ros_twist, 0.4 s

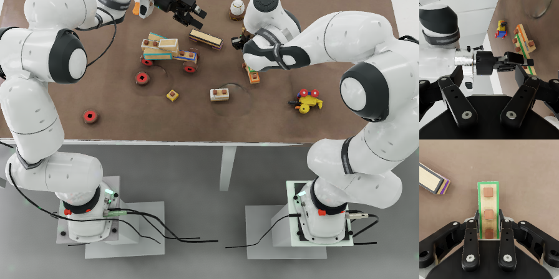R 518 -151 47, 26 6 -97, 17 -99 -1, 32. L 510 8 201, -42 -87 -26, 25 17 -95, 78. Camera -275 -21 1153, 36 0 -93, 1 -100 0

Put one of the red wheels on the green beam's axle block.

right_twist: {linear: {x: 0.003, y: 0.011, z: 0.098}, angular: {x: 0.11, y: -0.01, z: -0.03}}
right_gripper: {position: 0.000}
left_twist: {linear: {x: -0.047, y: 0.101, z: -0.033}, angular: {x: 0.35, y: -0.42, z: -0.12}}
left_gripper: {position: 0.078}
